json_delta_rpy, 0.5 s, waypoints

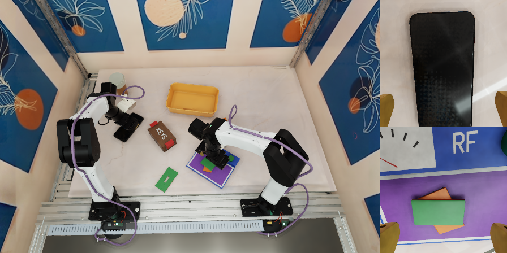R 189 -93 64, -2 -1 -100, -65 -76 2, 81. L 390 298 61, 21 -13 -97, -51 -86 0, 93. Camera -172 -12 961, 51 0 -86, -2 -100 -2

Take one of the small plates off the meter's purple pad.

{"right": {"position": {"x": 2.9, "y": 7.5, "z": -20.1}, "rotation": {"roll": 3.1, "pitch": -2.6, "yaw": 0.4}, "grip": 0.86}, "left": {"rotation": {"roll": 0.1, "pitch": 0.0, "yaw": 0.0}}}
